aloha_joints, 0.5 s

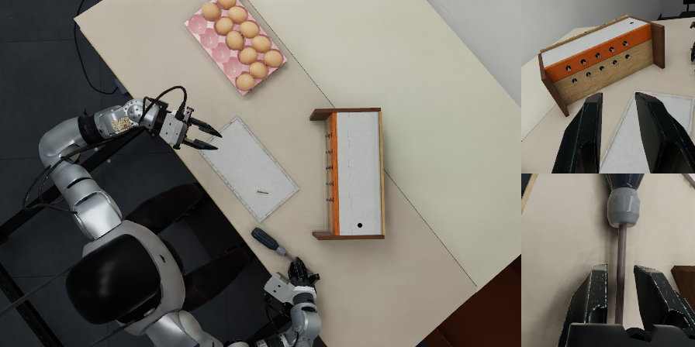R joints -17 -45 0 30 -14 -55 64, 259 -198 18, 28 63 -73, 79 28 54, 19. L joints 8 71 16 -23 -54 3 -42, 268 141 191, 57 -81 -14, -81 -53 -24, 23. Camera 288 -3 1221, 2 3 -100, 83 -56 0
[0.145, 1.241, 0.278, -0.394, -0.935, 0.045, -0.735, 0.29, -0.304, -0.791, 0.005, 0.521, -0.246, -0.963, 1.119, 0.23]

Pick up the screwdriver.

[0.145, 1.241, 0.278, -0.394, -0.935, 0.045, -0.735, 0.51, -0.278, -0.815, -0.004, 0.436, -0.195, -0.908, 1.154, 0.00]
